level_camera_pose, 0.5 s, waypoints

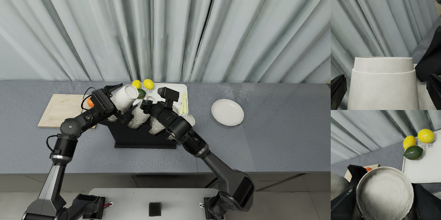R -41 570 414, -46 46 76, 82 55 16, 61. L -130 516 407, 70 9 71, 60 46 -65, 88. Camera 883, 2 83 56, 100 -3 0
R490642353454546576582555516061 L467629352570509571560546435088

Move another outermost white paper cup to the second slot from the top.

R490643353454545577582555516051 L467628352569509572560548436087
